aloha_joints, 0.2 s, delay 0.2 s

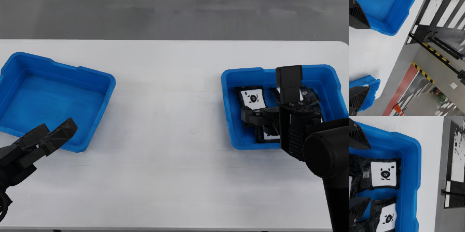R joints -18 -21 7 -105 -35 73 -12, 563 -226 82, 64 12 -76, 18 -98 -1, 82. L joints 30 36 21 -137 87 37 13, 419 220 238, 83 -44 -35, -15 -77 62, 96. Camera 129 -21 845, 46 2 -89, 5 -100 0
[0.516, 0.627, 0.364, -2.392, 1.526, 0.645, 0.230, 0.90, -0.308, -0.364, 0.122, -1.833, -0.619, 1.278, -0.211, 0.77]

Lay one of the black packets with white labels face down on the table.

[0.516, 0.627, 0.364, -2.392, 1.526, 0.645, 0.230, 0.90, -0.468, -0.336, 0.217, -1.593, -0.582, 1.279, -0.182, 0.77]
